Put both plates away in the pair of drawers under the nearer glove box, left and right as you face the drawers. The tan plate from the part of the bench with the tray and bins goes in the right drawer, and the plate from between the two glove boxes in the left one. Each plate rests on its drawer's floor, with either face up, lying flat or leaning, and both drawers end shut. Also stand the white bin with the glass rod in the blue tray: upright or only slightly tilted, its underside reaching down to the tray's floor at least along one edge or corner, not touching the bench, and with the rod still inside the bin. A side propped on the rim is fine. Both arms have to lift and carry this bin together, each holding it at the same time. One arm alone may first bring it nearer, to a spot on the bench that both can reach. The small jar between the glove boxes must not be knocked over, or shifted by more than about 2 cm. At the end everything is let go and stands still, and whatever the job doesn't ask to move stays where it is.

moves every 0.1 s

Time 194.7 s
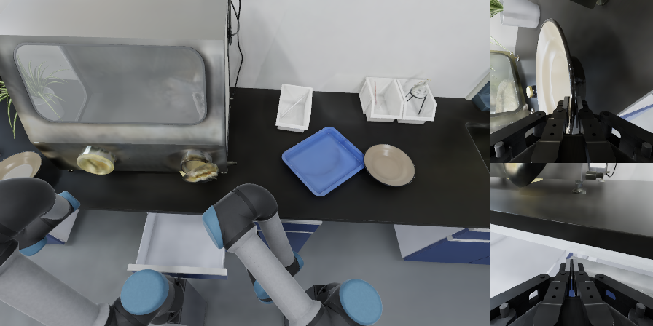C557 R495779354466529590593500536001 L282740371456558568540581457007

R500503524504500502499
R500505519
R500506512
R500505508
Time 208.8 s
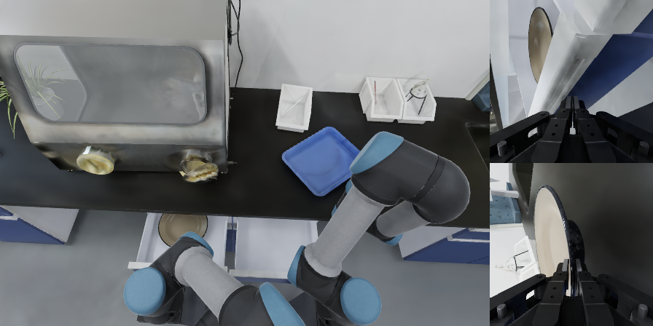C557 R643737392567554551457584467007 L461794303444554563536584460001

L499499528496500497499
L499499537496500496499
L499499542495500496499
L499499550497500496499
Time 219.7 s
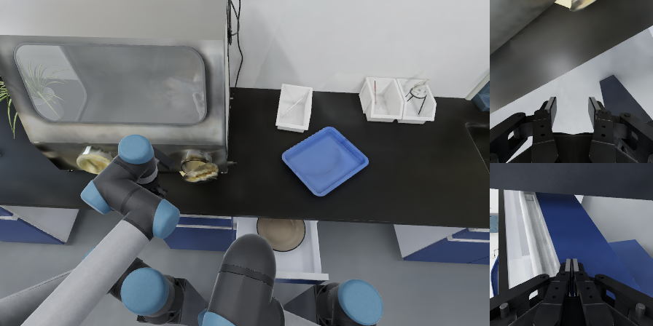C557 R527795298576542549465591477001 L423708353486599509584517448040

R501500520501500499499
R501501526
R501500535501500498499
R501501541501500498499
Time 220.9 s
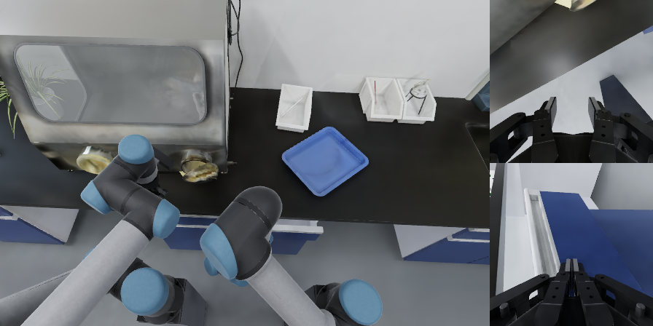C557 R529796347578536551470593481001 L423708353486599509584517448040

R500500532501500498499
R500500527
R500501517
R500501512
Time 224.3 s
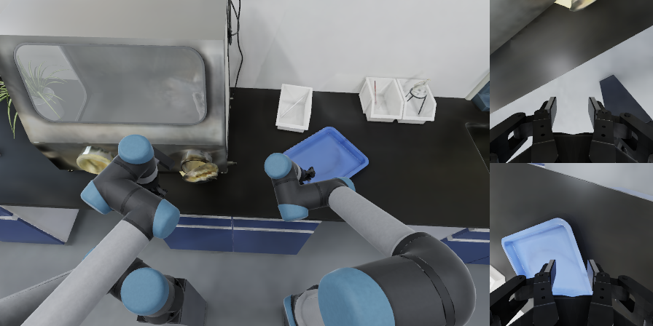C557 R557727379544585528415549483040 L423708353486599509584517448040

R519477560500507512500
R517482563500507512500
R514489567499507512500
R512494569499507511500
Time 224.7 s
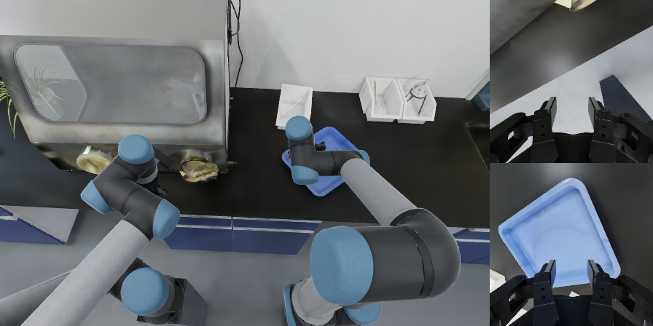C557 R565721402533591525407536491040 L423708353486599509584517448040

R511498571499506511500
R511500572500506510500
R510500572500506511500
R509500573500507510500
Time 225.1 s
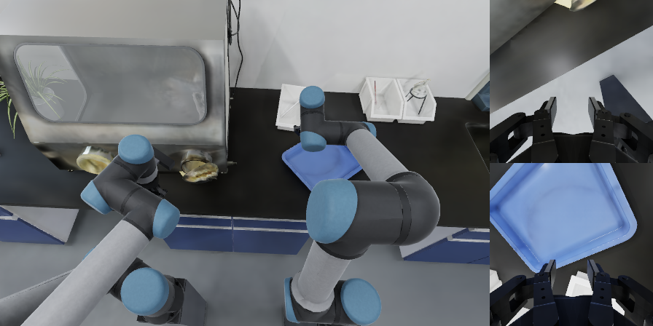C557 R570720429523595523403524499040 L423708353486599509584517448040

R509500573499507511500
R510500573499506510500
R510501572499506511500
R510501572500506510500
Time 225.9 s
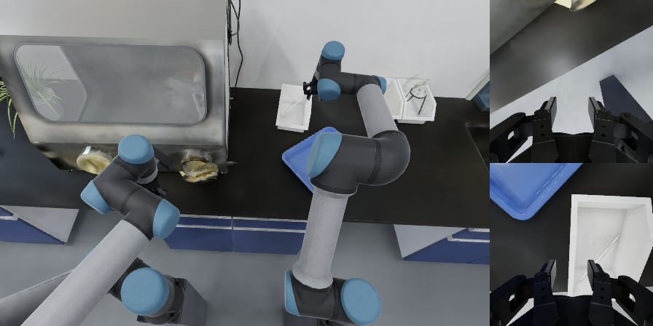C557 R579719479503598521401500514040 L423708353486599509584517448040

R504502532499503505500
R502502522500502503500
R501502508
R499501503
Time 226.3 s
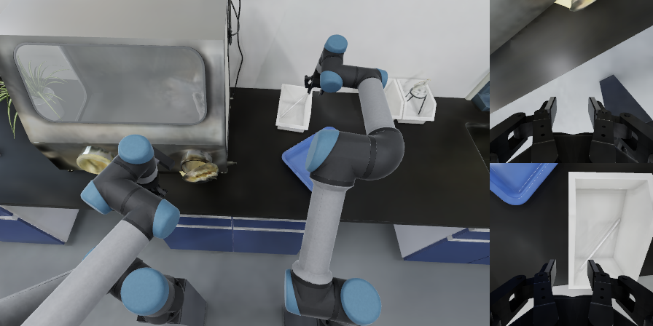C557 R581720486500598521401497516040 L423708353486599509584517448040

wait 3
R498505501
R499510502
R499523504
R498534505
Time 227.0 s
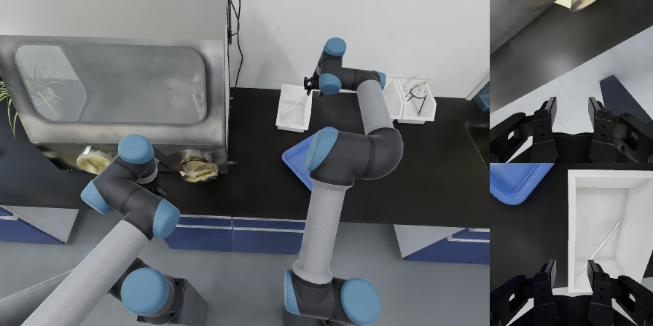C557 R581724487500598521401496516040 L423708353486599509584517448040

R498539506
R498537505
R498533505
R497531505
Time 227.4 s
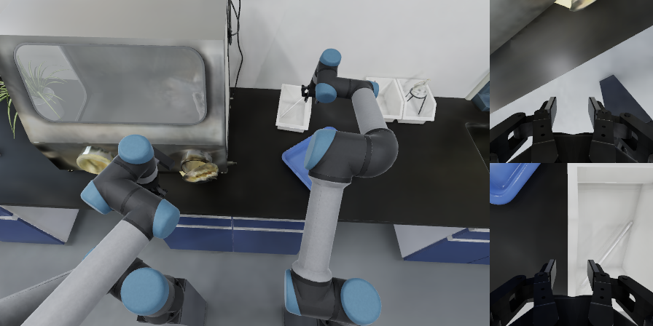C557 R581737490500598521401496516040 L423708353486599509584517448040

R497525504
R498519503
R498510502500499501460
R498505501500499501460
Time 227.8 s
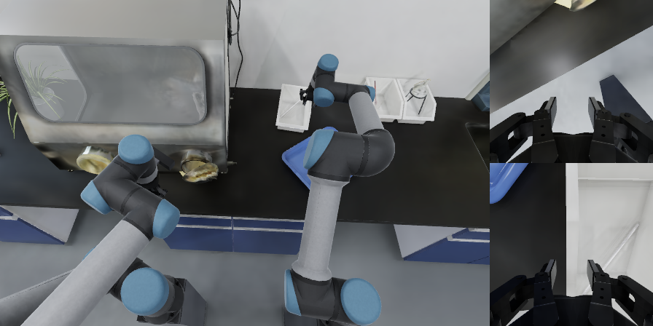C557 R580742491499598521401496516032 L423708353486599509584517448040

R499501500500499500461
R500501500500500500476
R500501500500500500488
R499500500500500500488
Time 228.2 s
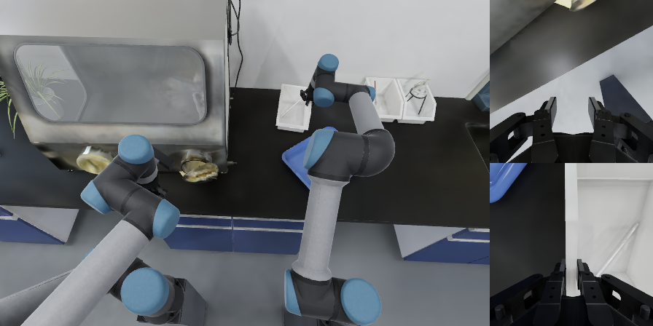C557 R580742491499598521401496516012 L423708353486599509584517448040

R499500499500500500488
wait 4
R500497500 L504499503
R500493500 L509498505500499500500
R500483500 L521493512500497499500
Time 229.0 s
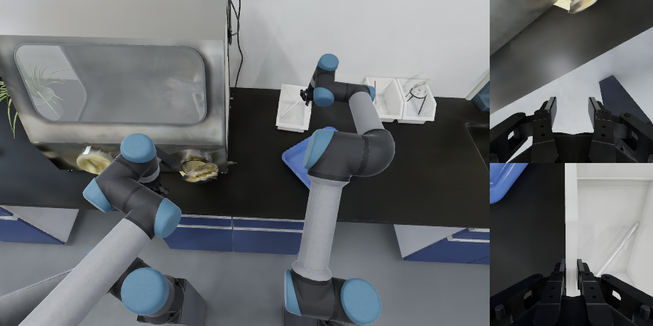C557 R580742490499598521401496516012 L425708354486599508584517448040

R500474500 L530490517499495499500
R498466501500498500490 L544485526498493499500
R497464501501496500490 L553483530498492499500
R492471501501490500490 L560480534498491499500
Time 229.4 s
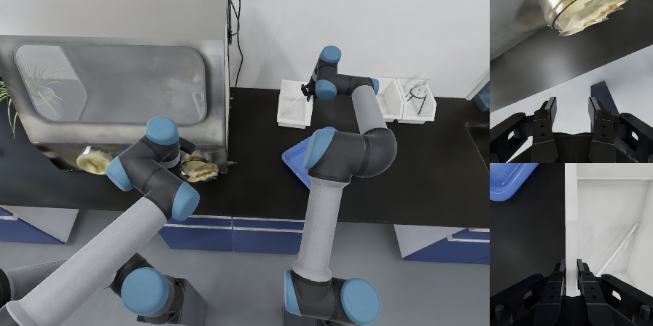C557 R579733490498598520401496512012 L441703362486599505588515456040

R488479500501485500490 L562480535498490499500
R481487499501478500490 L562479536498490499500
R477490498501475500490 L563479535498490499500
R473492497501473500490 L563479535498490499500
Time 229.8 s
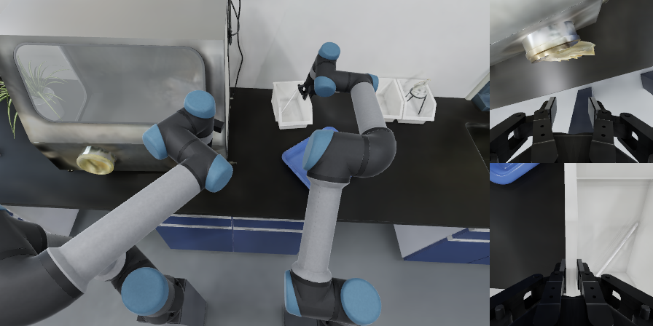C557 R573730489493598519401496486012 L465695374487599501593513467040

R472493496501473500490 L563480535498490499500
R471495495501473500490 L562481536499490499500
R470495495501473501490 L561482535499490499500
R474498495501478501490 L557486537499489498500
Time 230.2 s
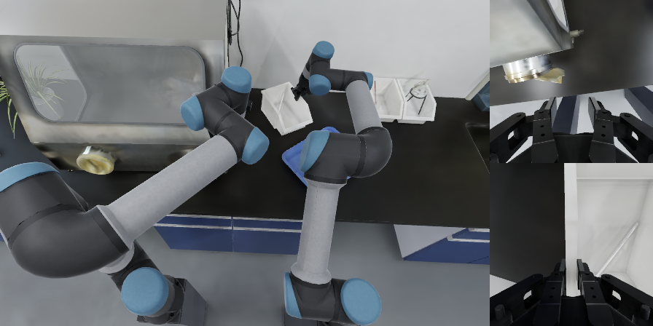C557 R562730488487598516412495454012 L488688387488599498597511479040

R478503496501482500490 L554489539500489498500
R487514498501489500490 L549496541501488497500
R491521499501493500490 L546500543502488497500
R497526500 L540507545504486496500
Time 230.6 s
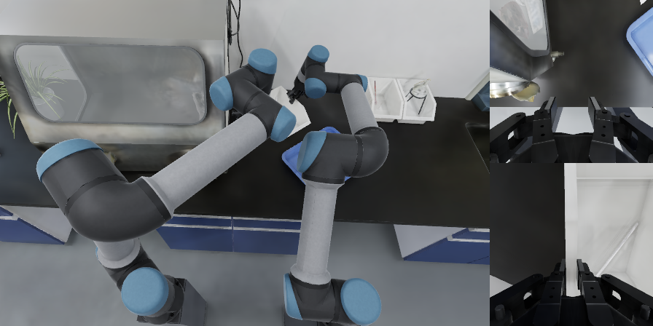C557 R558735487484598514419496442012 L506687401493600498600507494040

R498525500 L535511548505486496500
R499519500 L529518551507484495500
R499513500 L525522553507484495500
R500507500 L520529555509483494500
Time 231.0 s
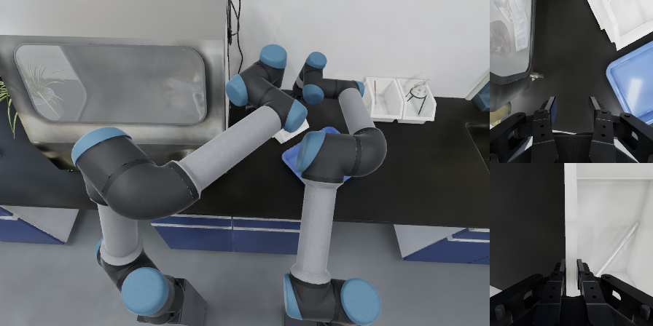C557 R558741487484598515419496442012 L518694419499600505599500514040

R500506501 L516533557510483494500
R500503501 L512537559511482494500
R500502501 L509539560511482494500
L508539559511482494500
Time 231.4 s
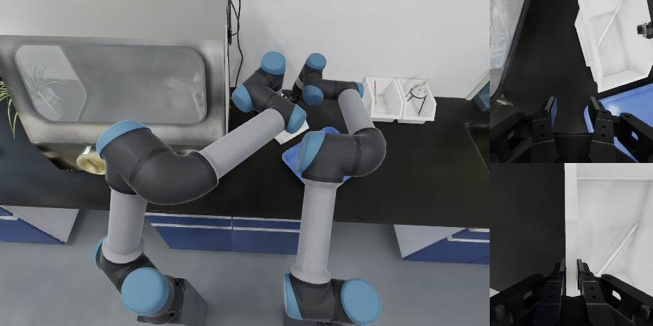C557 R558742487484598514419496442012 L524707439505598519593489534040

L508539557511482494500
L507532548509485495500
L505527541508487496500
L502517528506492497500
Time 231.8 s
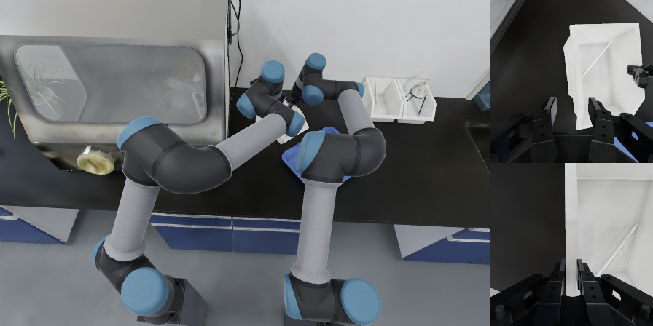C557 R558742487484598515419496441012 L528718455507595531585478549040

L501513519504494498500
L499505509501497499500
L498503505
L498501502
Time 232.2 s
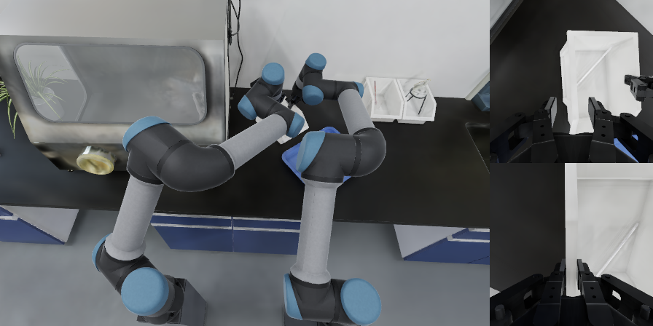C557 R558742487484598515419496441012 L528720459507594533582476551040

L498501502
L499501502
L499501501
hold
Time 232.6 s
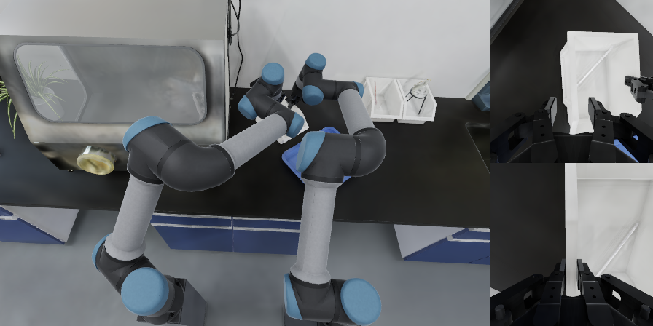C557 R558742487484598515419496441012 L528720459507594533582476552040

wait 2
L500505502
L500510504
L501522510
L502531514
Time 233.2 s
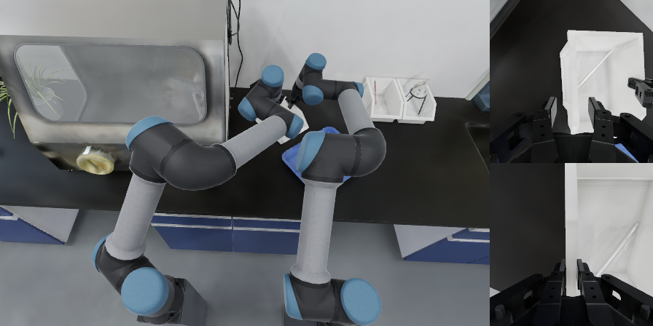C557 R558742487484598515419496441012 L528726461506594533582476552040

L502535516
L502533514
L502529512
L502528511
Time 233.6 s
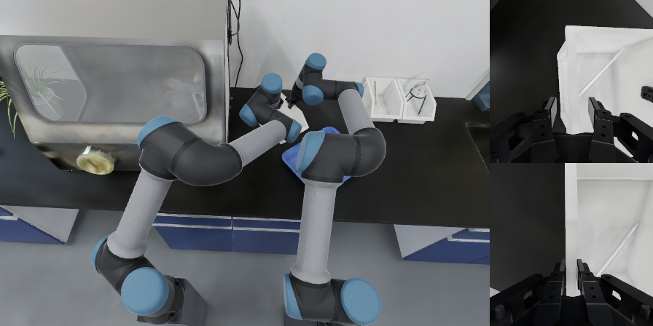C557 R558742487484598515419496441012 L529738466506594533582476552040

L502522509
L501517507
L501507503501500500460
L501502501501500500460
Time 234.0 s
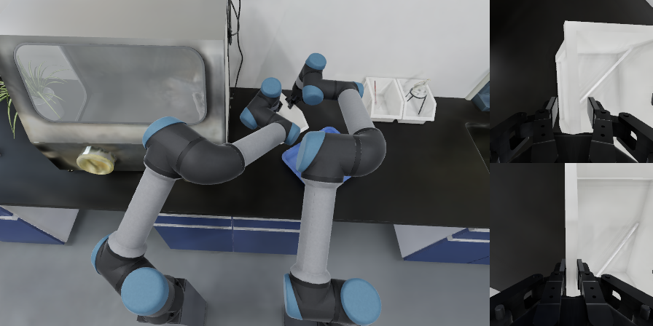C557 R558742487484598515419496441012 L529743468506594533582476552030

L501498500500500500463
L501498500500500500477
L500500500
L500500500500500500504
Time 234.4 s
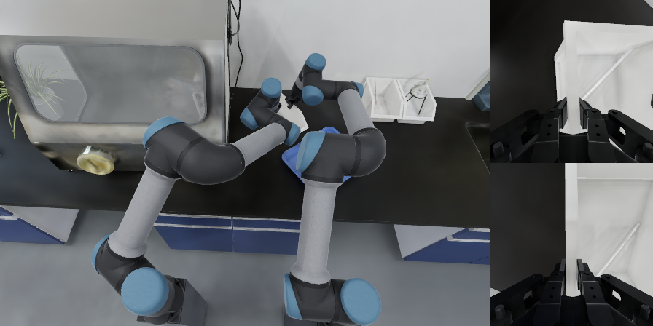C557 R557742487484598515419496441012 L529744468506594533582476552010

hold
hold
hold
hold
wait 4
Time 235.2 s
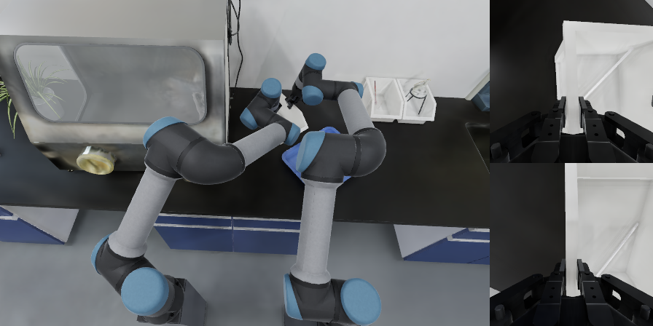C557 R557742487484598515419496441012 L529744468506594534582476552015

L500500500500500500485
L500499500500500500485
L500499500500500500486
L501498500500500500490
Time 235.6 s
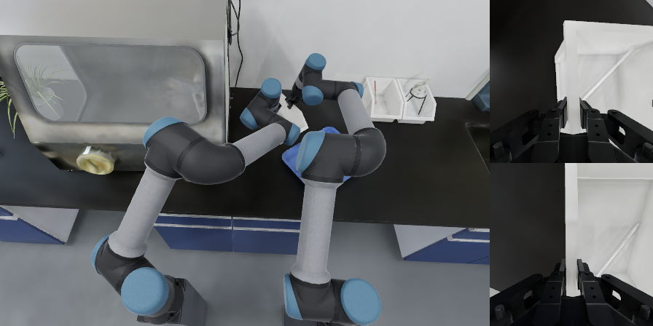C557 R557742487484598515419496441012 L529744468505594533582477552010

L501498500500500500490
L501498500500500500490
L501498500
L501498500
L501498500
L501498500
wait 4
R502496500 L501495500
R502493500 L501492500
R502484500 L500483500
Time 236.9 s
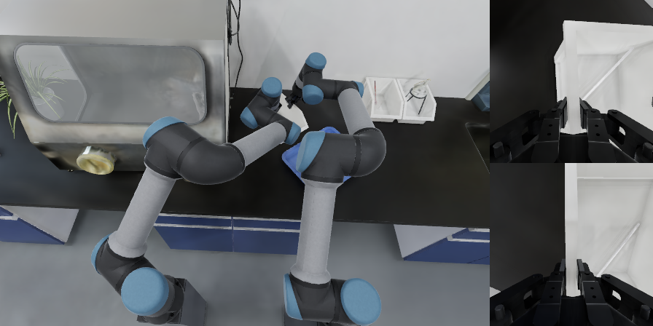C557 R557741487484598514419495441012 L529743468505594533582477552010

R502476500 L500476500
R502466500 L501466500
R503462500 L501462500
R507466495 L506467495
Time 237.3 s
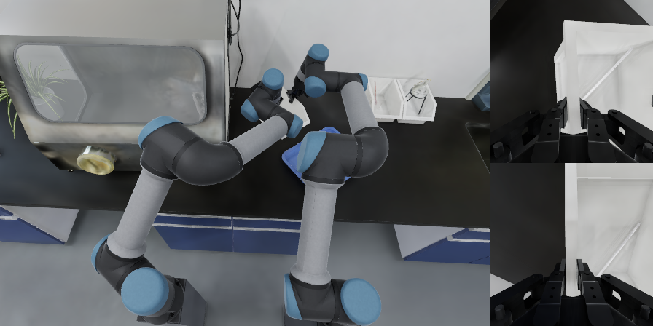C557 R557732487484598514419495441012 L529734468505594533582477552010

R512473490 L511474490
R521484480 L520485481
R527490474 L526491474
R535495465 L533496465
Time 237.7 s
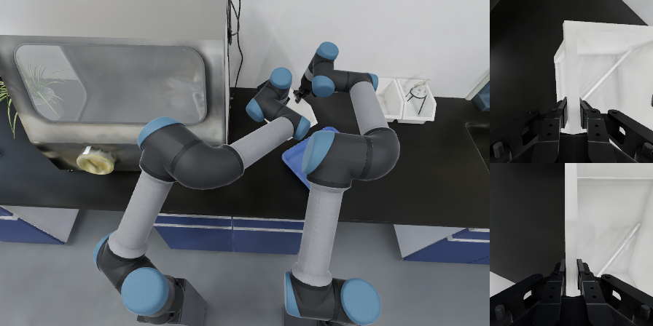C557 R564726479484598514419495441012 L536727460505594533582477552010

R539496461 L537497462
R542496457 L540498458
R543496458500501500490 L541498459
R542496458 L540498458501501500490
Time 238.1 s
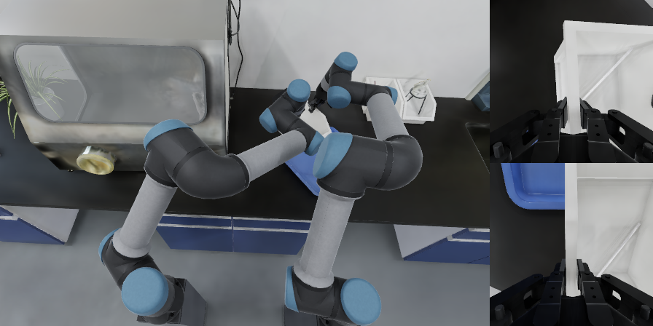C557 R578725464484598514419495442012 L550727445505594533582477552010

R542496457 L540498458
R542496457 L540498458
R542496457 L540498458
R541496458 L539499459
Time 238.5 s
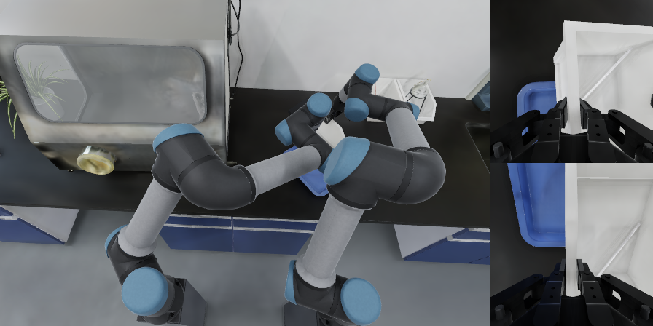C557 R593725448484598514419495442012 L565726429506594534583477551010

R540497459 L538499459
R535498464500501499490 L533501465
R530500469 L528502470
R521506479 L519510480
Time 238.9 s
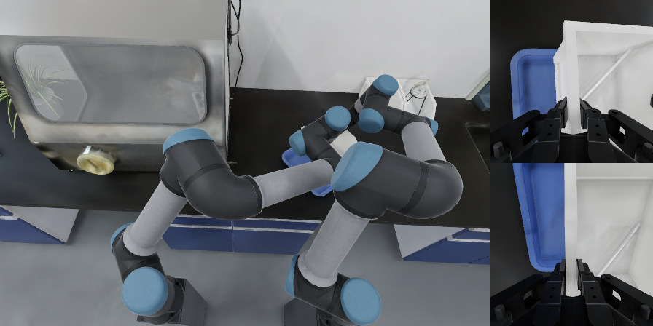C557 R605725435484598514418495443012 L576726416506594534583476551010

R515513485 L513517485500501500490
R507523492 L505527493
R504530495 L502533496
R501530499 L500534499
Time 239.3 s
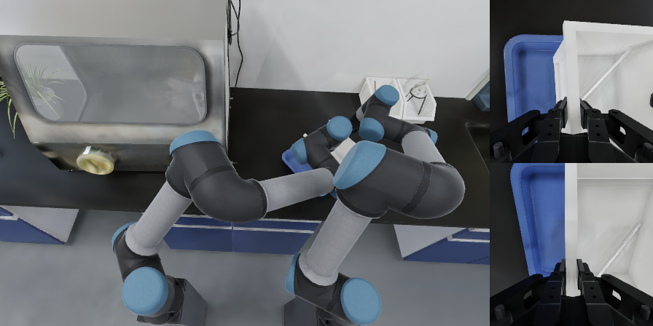C557 R607733432485598514418496443012 L579735414506594534583476551010

R501527499 L500530499
R501518499 L499522499
R501512499 L499516499
R501507499 L499511499
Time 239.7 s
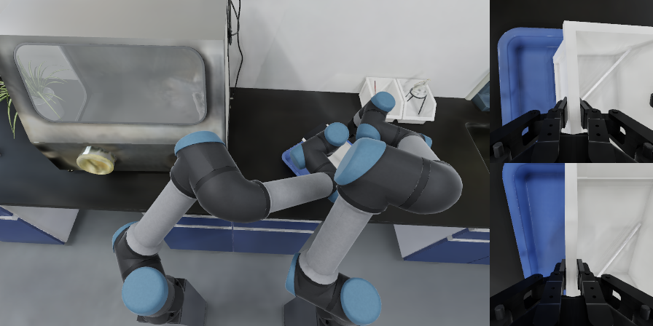C557 R607740432485598514418496443012 L579741414506594534583476551010

R501506499 L499510499
R500504499 L499507499
R500502499 L499506499
L499505499
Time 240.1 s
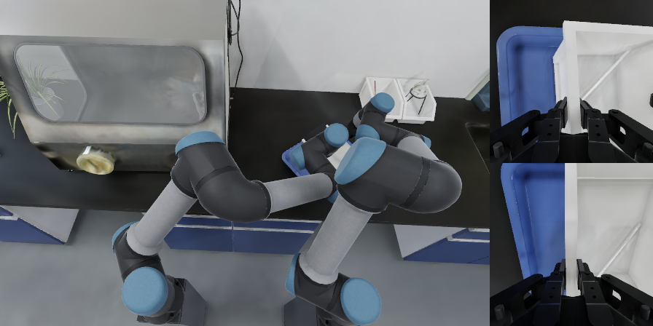C557 R607741432485598514418496443012 L579742414506594534583476551010

L499505499
L499505499
L499505499
L499505499
L499505499
R501502499 L499506499
R501503499 L499507499
R500503499500500500528 L499507499499500500530
R500502499500500500528 L499506499499500500530
R500502498500500500528 L499505499499500500530
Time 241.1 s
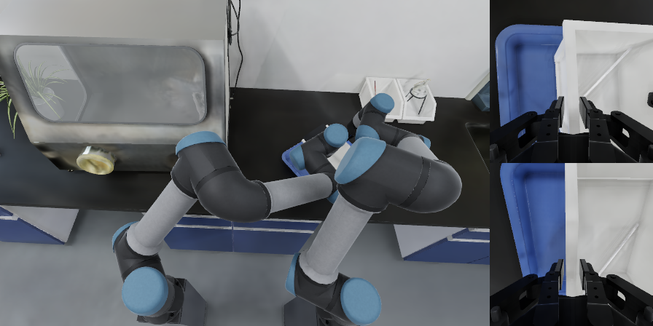C557 R607741432485598515418496442027 L579742414507594534583476551027

R501501498500500500519 L498505499500500501519
R501500498500500500507 L498505499500500501507
L498503500
R501493499 L498497499
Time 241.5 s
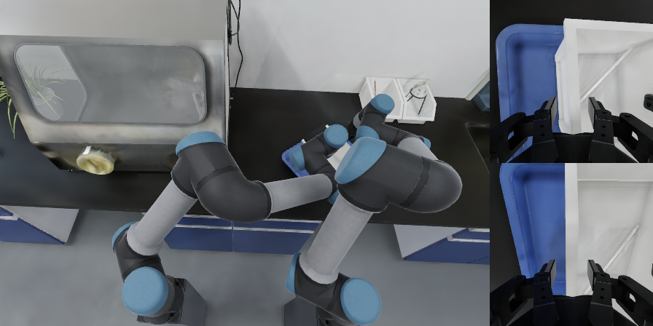C557 R607741432485598514418496442040 L579743413506594534583476551040

R501488498 L498492497
R504476497 L497479492
R506467496 L497470488
R512457500 L492462484
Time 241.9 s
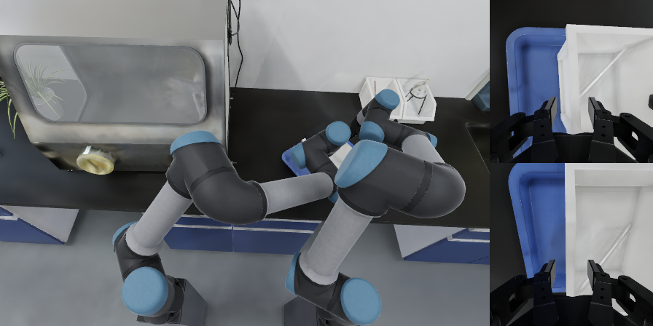C557 R609734430484598514418495443040 L578735410506594534583476551040

R515455504 L488460482
R518455509 L484460481
R519457509 L483461481
R515468508 L486472486
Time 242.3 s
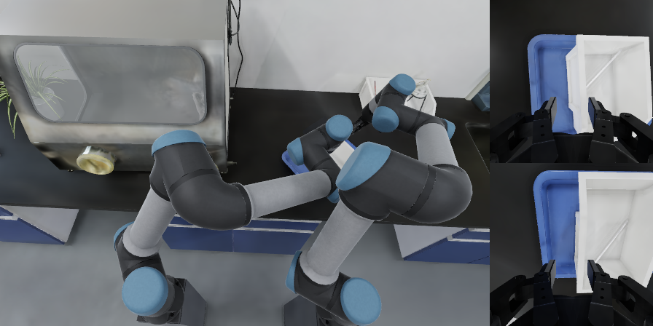C557 R615719433484598514418495443040 L573721404506594534583476551040

R510477505 L490481490
R504488503 L495492496
R502492501 L497496498
R501496501
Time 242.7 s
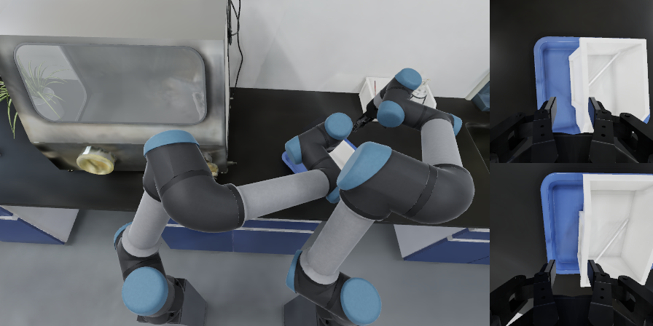C557 R617716433484598514418495442040 L571718403506594534583476551040

R501496501
R500496501
R500497501
R500498500
hold
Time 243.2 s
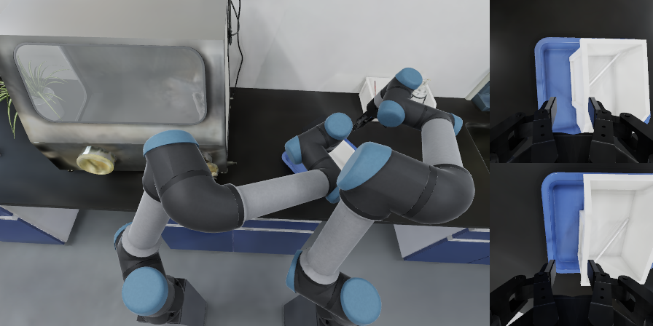C557 R617715433485598514418496442040 L571718403506594534583476551040

hold
hold
hold
hold
